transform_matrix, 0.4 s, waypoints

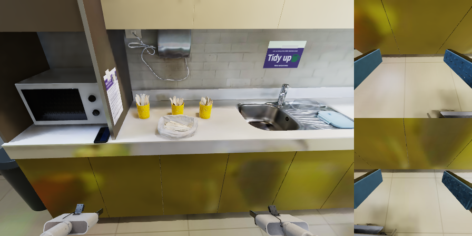R 515 -408 -172, 72 3 -69, 2 -100 -2, 94. L 521 409 -162, 74 0 -67, 1 -100 2, 94. Base. Head 0 30. Camera 51 -1 621, 87 0 -50, -1 -100 0
right matrix: 0.689 0.023 0.725 0.515 0.000 -0.999 0.033 -0.408 0.725 -0.023 -0.688 -0.172; gripper: 0.094
left matrix: 0.675 0.015 0.738 0.521 0.024 -1.000 -0.002 0.409 0.738 0.019 -0.675 -0.162; gripper: 0.094
base: 0.000 0.000 0.000
head: 0.000 0.524

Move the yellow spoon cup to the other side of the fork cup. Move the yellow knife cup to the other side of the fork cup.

right matrix: 0.653 0.038 0.756 0.512 0.011 -0.999 0.041 -0.379 0.757 -0.018 -0.653 -0.147
left matrix: 0.641 0.023 0.767 0.519 0.025 -1.000 0.009 0.408 0.767 0.013 -0.641 -0.138
base: 0.000 0.000 0.001
